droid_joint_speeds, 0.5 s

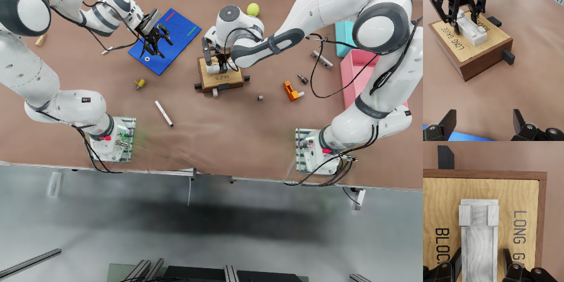R joints 16 33 42 -113 -35 136 -25, 353 -8 83, 4 3 -100, 97 23 5, 51. L joints 7 9 -23 -137 -51 127 135, 394 258 126, -27 -62 -73, -92 39 0, 73. Camera -246 9 1035, 22 1 -98, 6 -100 0

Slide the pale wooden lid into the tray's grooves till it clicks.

[-0.06, -0.12, 0.08, -0.07, 0.09, -0.04, -0.04, 0.30, 0.00, 0.00, 0.00, 0.00, 0.00, 0.00, 0.00, 0.13]
